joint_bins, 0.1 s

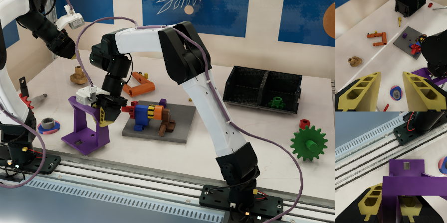R joints 62 129 111 -74 -30 -90, 126 117 91, -45 22 -87, 46 89 -1, 12. L joints 9 68 67 -62 34 50, 269 252 229, 45 -49 -74, -74 -67 0, 40. Camera -816 -344 756, 82 23 -52, 27 -96 0

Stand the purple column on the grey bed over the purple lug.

128 129 130 126 128 128 0 128 128 128 128 128 128 110
